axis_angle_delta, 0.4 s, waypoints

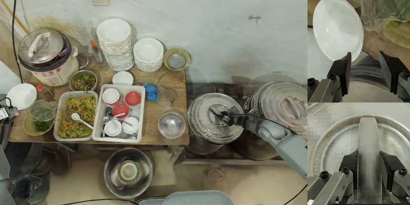R 503 -286 57, 53 45 -72, 63 -77 -1, 26. L 509 792 150, 51 20 -84, -78 -30 -54, 34. Camera 103 88 1095, 42 -1 -91, -3 -100 0

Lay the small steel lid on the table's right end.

right position: 11.4 9.9 1.3; rotation: 0.00 -0.14 -0.99 4.5; gripper: 0.0
left position: 0.0 -0.1 0.0; rotation: -0.29 -0.62 0.73 0.2; gripper: 3.4
